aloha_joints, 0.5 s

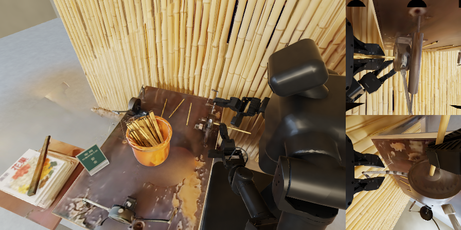R joints 65 -25 6 -141 111 42 39, 247 -392 109, 73 -48 -49, 66 29 69, 30. L joints 7 17 -63 -94 85 3 -17, 183 -242 65, 33 -94 1, -1 0 100, 8. Camera 251 476 840, 22 -66 -72, -95 -32 0
[0.127, 0.289, -1.093, -1.633, 1.489, 0.048, -0.290, 0.08, 1.130, -0.437, 0.107, -2.462, 1.940, 0.726, 0.686, 0.28]

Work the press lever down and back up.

[0.071, 0.295, -1.121, -1.620, 1.537, 0.033, -0.281, 0.00, 1.115, -0.448, 0.094, -2.451, 1.919, 0.720, 0.685, 0.28]
